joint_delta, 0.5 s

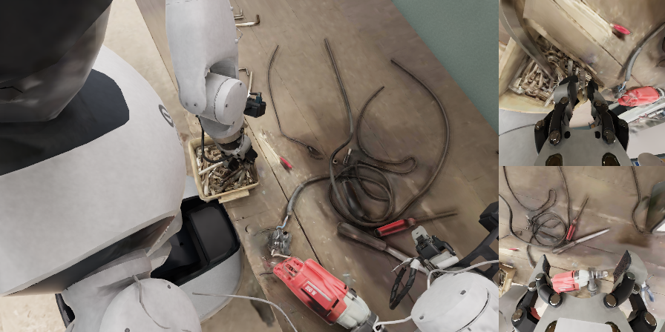R joints -46 -18 72 -114 -15 15 80, 460 -348 220, 55 14 -82, 26 -97 1, 120. L joints -34 -79 40 -127 -145 13 34, 243 1 61, 12 -22 -97, 60 -76 25, 16. Camera 145 -233 775, 14 30 -94, 91 -42 0

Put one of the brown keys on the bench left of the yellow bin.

L519486508515511490499501
